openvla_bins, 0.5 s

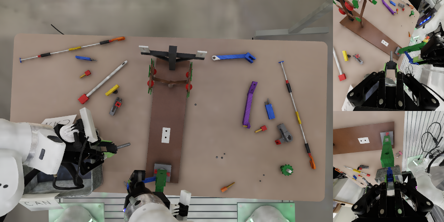R -96 209 621, -30 -1 95, -10 100 -2, 20. L -165 107 629, 60 18 78, 32 83 -45, 30. Camera 852, -2 -2 -100

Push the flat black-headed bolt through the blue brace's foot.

128 128 128 128 128 128 1 124 181 123 132 100 75 0
